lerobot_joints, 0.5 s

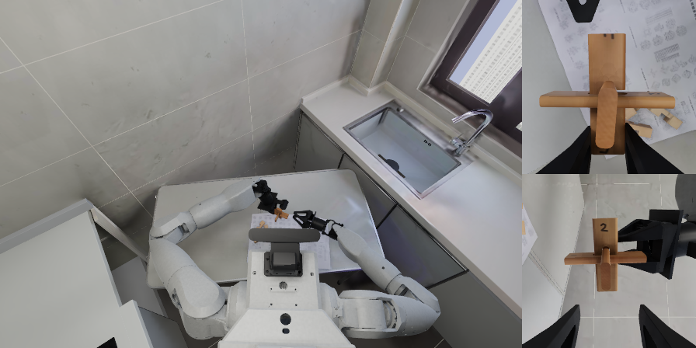R joints -7 -51 41 101 56 31 -19, 484 -92 177, 38 92 1, 1 -1 100, 49. L joints 56 39 -74 -100 -2 30 74, 510 17 178, -12 -33 -94, -91 41 -2, 27. Camera -110 38 1445, 55 3 -83, 2 -100 -2
{"right_j1.pos": -7.0, "right_j2.pos": -50.7, "right_j3.pos": 40.9, "right_j4.pos": 101.4, "right_j5.pos": 55.6, "right_j6.pos": 30.6, "right_j7.pos": -19.0, "right_grip.pos": 54, "left_j1.pos": 56.0, "left_j2.pos": 39.3, "left_j3.pos": -74.0, "left_j4.pos": -99.6, "left_j5.pos": -2.3, "left_j6.pos": 29.8, "left_j7.pos": 73.7, "left_grip.pos": 30}

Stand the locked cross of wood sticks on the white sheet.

{"right_j1.pos": -2.7, "right_j2.pos": -59.8, "right_j3.pos": 37.7, "right_j4.pos": 102.1, "right_j5.pos": 53.9, "right_j6.pos": 32.9, "right_j7.pos": -25.5, "right_grip.pos": 55, "left_j1.pos": 49.9, "left_j2.pos": 41.2, "left_j3.pos": -74.0, "left_j4.pos": -106.0, "left_j5.pos": -7.4, "left_j6.pos": 34.4, "left_j7.pos": 60.3, "left_grip.pos": 0}
